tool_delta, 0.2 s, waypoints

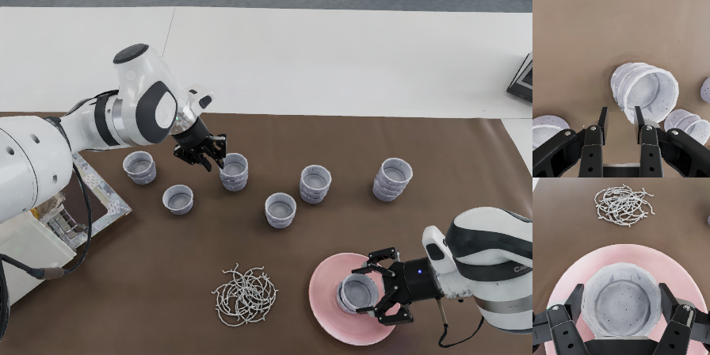R 202 721 206, -76 65 1, 4 4 100, 77. L -119 700 515, 33 94 -1, 94 -33 0, 32. Camera 792, 1 83 56, 100 -2 0

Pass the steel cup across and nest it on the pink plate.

R492505510502499499459 L510502517500502500499
